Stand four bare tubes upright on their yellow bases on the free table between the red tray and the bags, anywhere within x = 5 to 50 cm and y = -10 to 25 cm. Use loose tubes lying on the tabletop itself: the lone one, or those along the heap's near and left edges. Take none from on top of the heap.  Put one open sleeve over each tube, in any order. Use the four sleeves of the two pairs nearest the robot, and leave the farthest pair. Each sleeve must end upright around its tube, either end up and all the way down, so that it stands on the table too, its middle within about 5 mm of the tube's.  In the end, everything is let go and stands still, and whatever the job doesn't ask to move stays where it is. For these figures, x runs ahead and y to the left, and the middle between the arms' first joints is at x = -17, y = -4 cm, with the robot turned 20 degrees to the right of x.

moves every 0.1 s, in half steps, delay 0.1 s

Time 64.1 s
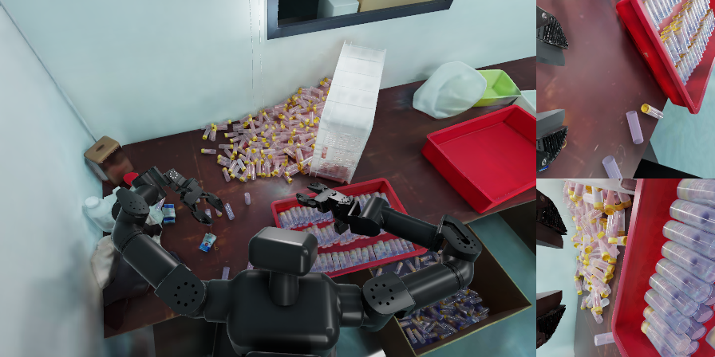C556 R534770417450554567420499440046e630712323 L447788393567565463447507415048e395709347

L516506444509538505500
L516504444509538505500
L516506444509536505500
L516506444509536505500
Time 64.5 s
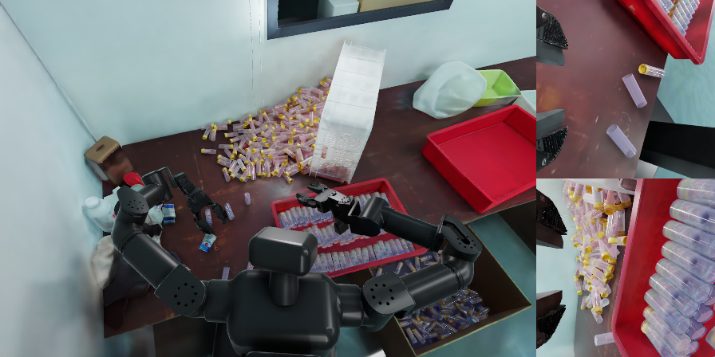C556 R534770417450554567420499440046e630712323 L450791381552570451426508433048e395708348

L516506444509538505500
L516506444509538505500
L516508444509538507500e497496497
L516508444509538507500e497500497
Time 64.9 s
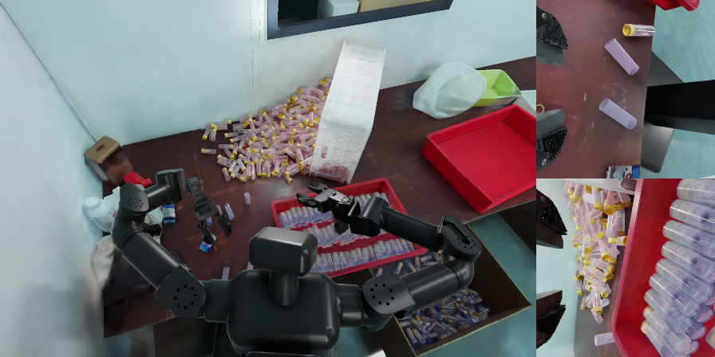C556 R534770417450554567420499440046e630712323 L452793369534576444411507456048e396705348

L518506443507536504500
L517506442507536504500
L515506448509536505500
L515504456508532502500
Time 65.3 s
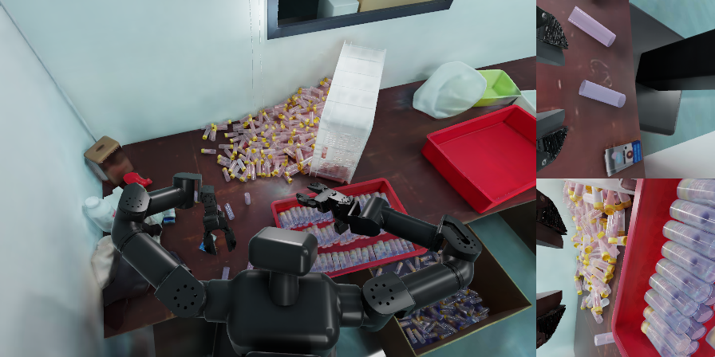C556 R534770417450554567420499440046e630712323 L454796357515580441402504481048e396705348

L513502468506522502500
L510504474506518502500
L509504477504518501500
L508504479504514501500
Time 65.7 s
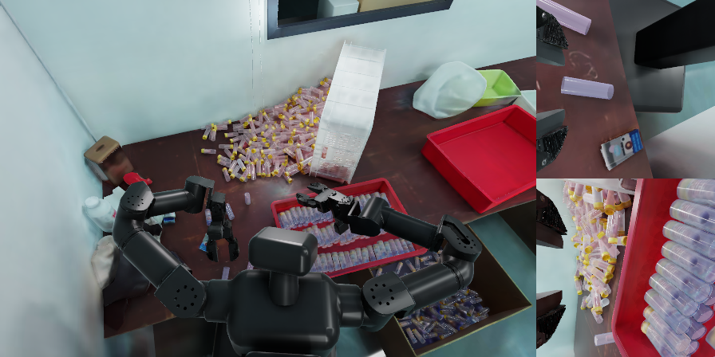C556 R534770417450554567420499440046e630712323 L455797350503582443400502498048e398703350

L507504483504512501500
L506502487502510501500
L506500493502508501500
L505502491502506501500
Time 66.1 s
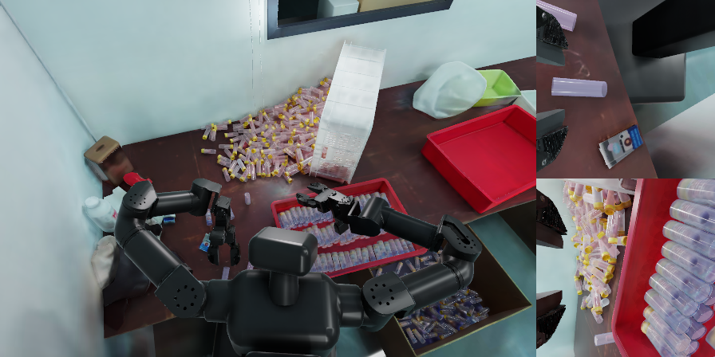C556 R534770417450554567420499440046e630712323 L456798347498583445400501506048e399703351

L505504491502508501500
L505506491502510501500
L506504493500506500500e501510502
L505500497e497510497
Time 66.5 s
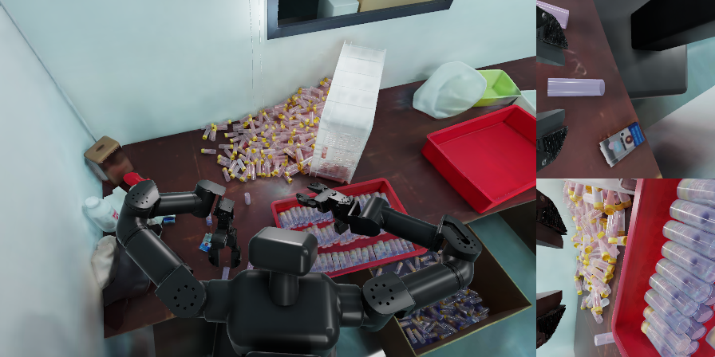C556 R534770417450554567420499440046e630712323 L456800346494584446401499511048e400703352

hold
hold
hold
hold
